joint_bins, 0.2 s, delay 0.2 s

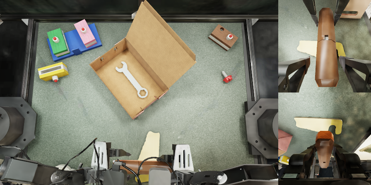R joints 22 1 30 -25 32 42, -121 -60 111, -1 51 -86, -100 1 1, 36. L joints -24 2 38 64 18 -77, -115 39 109, -2 -71 -71, -100 2 1, 54. Camera -1 2 712, 18 1 -98, 1 -100 0

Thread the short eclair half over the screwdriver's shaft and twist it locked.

127 128 127 129 129 127 0 128 127 128 127 129 129 254
